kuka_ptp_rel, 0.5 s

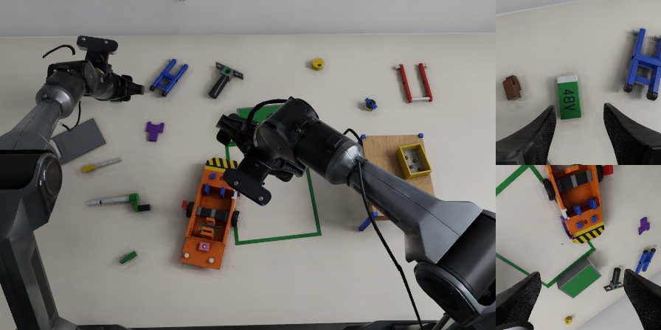R joints 42 106 -85 -3 54 -107, 329 -12 165, 28 21 -94, 45 83 32, 94. L joints 0 134 -96 -5 31 12, 556 290 54, 50 -3 -86, -14 -99 -4, 54. Camera 3 3 850, 41 -1 -91, -2 -100 0

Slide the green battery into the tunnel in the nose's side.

R: GRIP(94.6)
L: PTP_REL {A1 0.71, A2 0.92, A3 -1.07, A4 -0.71, A5 0.00, A6 -1.59}
